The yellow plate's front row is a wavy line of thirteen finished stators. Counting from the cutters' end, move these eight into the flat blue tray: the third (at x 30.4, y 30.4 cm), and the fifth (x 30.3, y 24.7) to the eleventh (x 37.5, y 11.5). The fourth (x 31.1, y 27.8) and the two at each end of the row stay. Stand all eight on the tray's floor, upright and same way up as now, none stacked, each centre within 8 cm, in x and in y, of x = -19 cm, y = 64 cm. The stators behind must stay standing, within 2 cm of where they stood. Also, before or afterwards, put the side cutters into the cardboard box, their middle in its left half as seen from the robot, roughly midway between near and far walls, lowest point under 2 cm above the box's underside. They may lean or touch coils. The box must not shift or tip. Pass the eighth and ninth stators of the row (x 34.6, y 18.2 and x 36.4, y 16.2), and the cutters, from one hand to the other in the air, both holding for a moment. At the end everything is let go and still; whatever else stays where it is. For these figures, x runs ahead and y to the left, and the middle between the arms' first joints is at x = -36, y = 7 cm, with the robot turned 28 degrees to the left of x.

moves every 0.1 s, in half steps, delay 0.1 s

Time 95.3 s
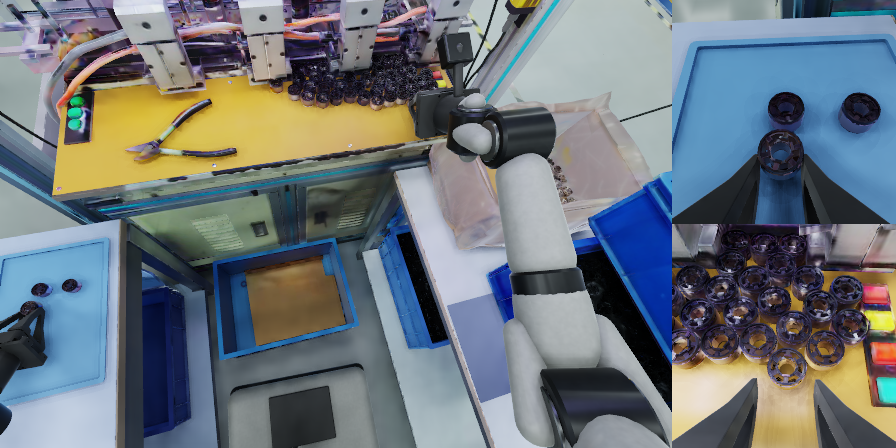C567 R543611359479562576596500527034e559577239 L371662268483553583598501520025e403569181

R498506510 L504506503
R496504509 L504506503
R497502506 L506504503
L506502503
L506502503
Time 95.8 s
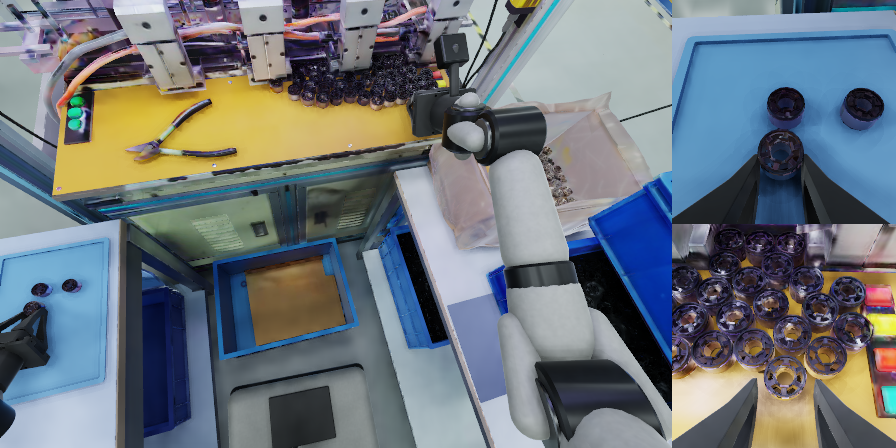C567 R543612361480562576597500526034e558576240 L371663268483553583598501520025e404571181

L504500503
L504500503
hold
hold
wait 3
R500500502500502500495 L500500500500500500523
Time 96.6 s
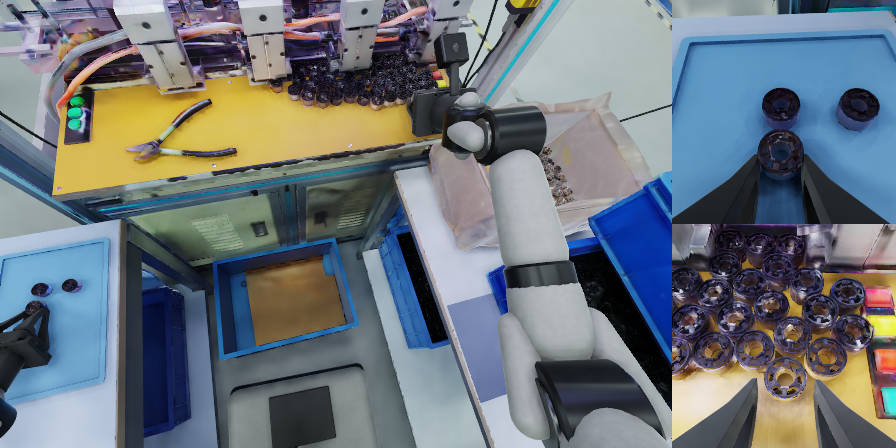C567 R543612361480562576597500526034e558576240 L371664268484553583598500519025e404571181

R500500500500502500495 L500500500500500500523
R500500500500502500492 L500500500500500500516
R504500501500502500492
R504500501500500500492
R502500500500500500492
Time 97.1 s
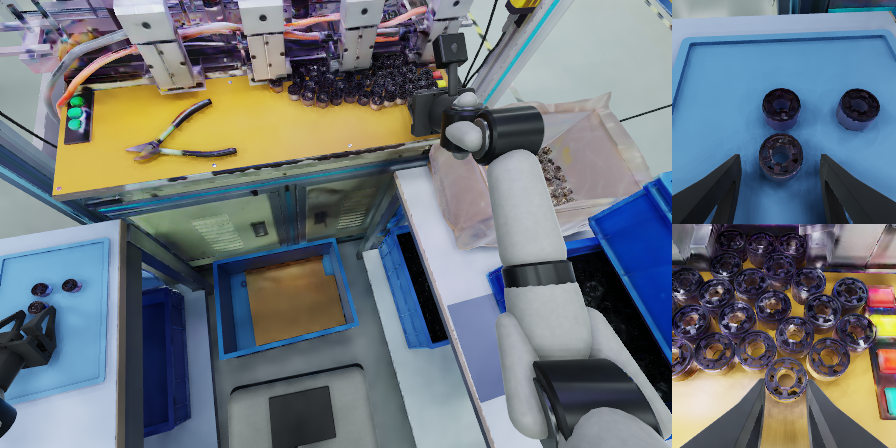C567 R543612361480562576597500526025e557576240 L371664268484553584598500519047e404571182

R502500500500500500495
R500500500500500500495
R500500500500500500506
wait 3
R500494498 L501494496500500500495
R500490498 L501488492500500500495
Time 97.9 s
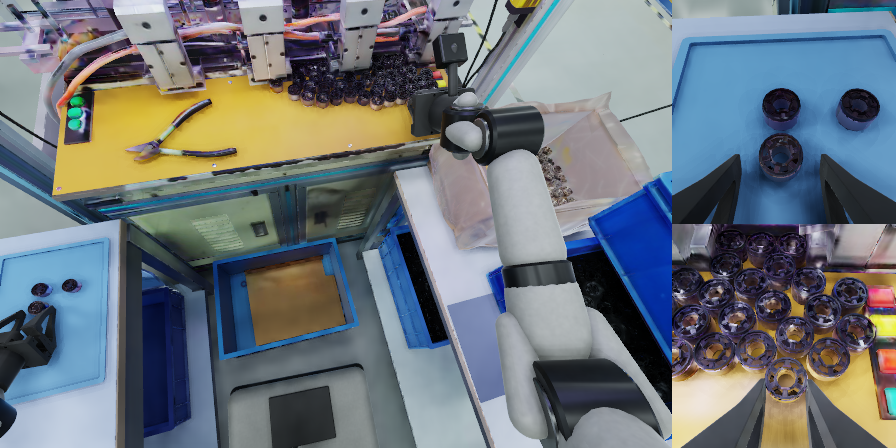C567 R543612361480562576597500526024e558576240 L371663268484552584598500519046e404570181

R501482496 L503472486500504500500
R503478493 L496462479498504502500
R507468485 L494442478498514502500
R510462478 L497428483500524502500
R491468462498490500500 L511426494500532502500
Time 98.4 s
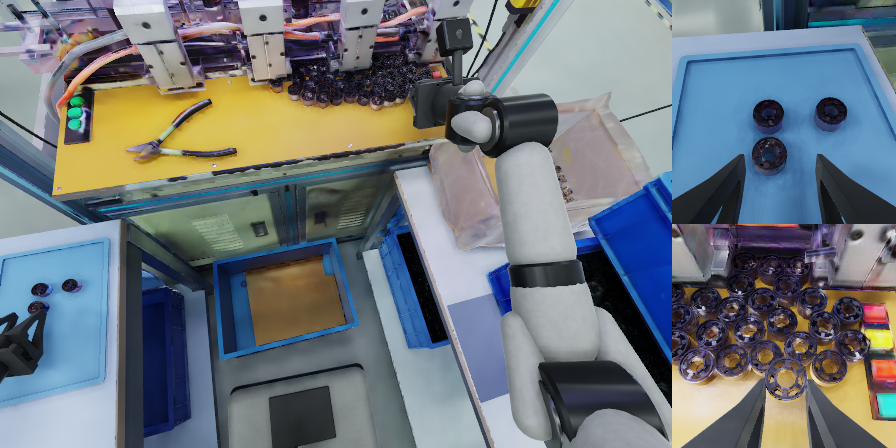C567 R542605360479561577596500527024e559576239 L374655266492553585599499510042e399562178

R470486445496480499500 L528432501500534502500
R476502455496484499500 L525450509500524502500
R464512454496480499500 L528458513500522502500
R451510450496474499500 L541462512500526502500
R447508447496472499500 L546462515500528500500
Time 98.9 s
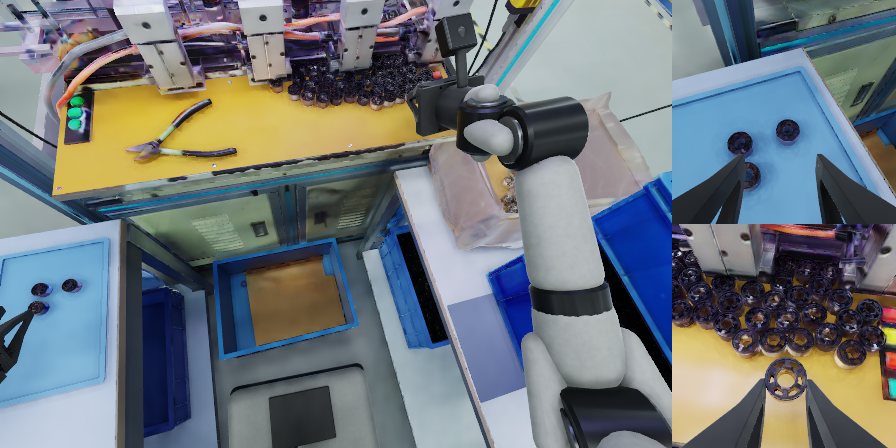C567 R536600351470560574592499539024e565579234 L381643266512553584599500486042e395549176

R451508448498474500500 L544460516500526500500
R449508446498474500500 L548460517500526502500
R447510447496474499500 L548462515500526502500
R447508447496472499500 L546462517498526502500
R449504447498470500500 L548462515498526502500
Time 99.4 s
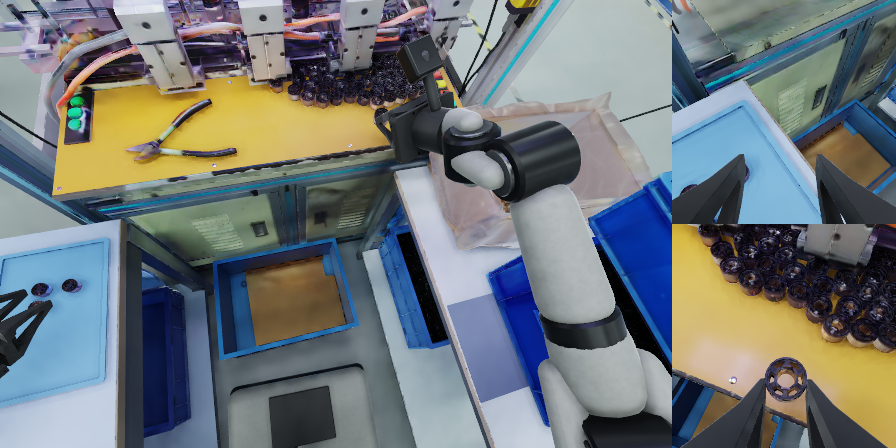C567 R522601339454561565581499558024e571579229 L393634270531552579593500464042e393543177

R451502450498472500500 L548462517500526500500
R449504449498474500500 L548464515500526500500
R445502447500472502500 L550464516500526502500
R445502449500472502500 L550460518500526500500
R449506447498472500500 L547460519500526500500
